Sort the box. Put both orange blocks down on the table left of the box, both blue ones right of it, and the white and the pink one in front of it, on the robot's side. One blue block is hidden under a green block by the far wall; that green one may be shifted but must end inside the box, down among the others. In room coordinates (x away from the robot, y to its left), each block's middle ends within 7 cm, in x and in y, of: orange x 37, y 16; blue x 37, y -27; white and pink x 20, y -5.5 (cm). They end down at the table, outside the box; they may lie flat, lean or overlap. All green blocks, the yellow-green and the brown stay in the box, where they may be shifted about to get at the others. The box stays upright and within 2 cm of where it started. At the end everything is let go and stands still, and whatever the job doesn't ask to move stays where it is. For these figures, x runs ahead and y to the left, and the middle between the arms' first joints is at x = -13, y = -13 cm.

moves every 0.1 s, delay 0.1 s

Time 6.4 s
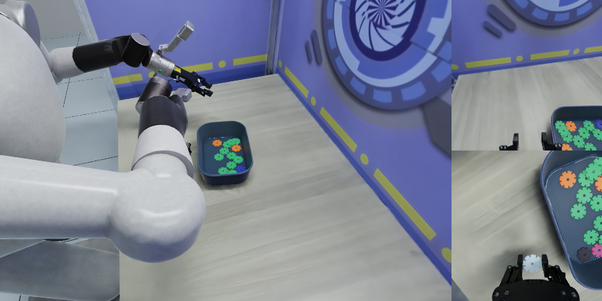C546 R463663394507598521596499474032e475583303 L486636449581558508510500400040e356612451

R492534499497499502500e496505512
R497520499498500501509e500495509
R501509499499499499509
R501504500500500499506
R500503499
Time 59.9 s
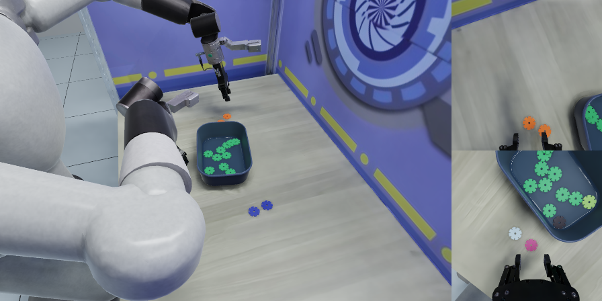C546 R465652380514597522584500446039e478576290 L501651462526597498493500400040e413556467

done
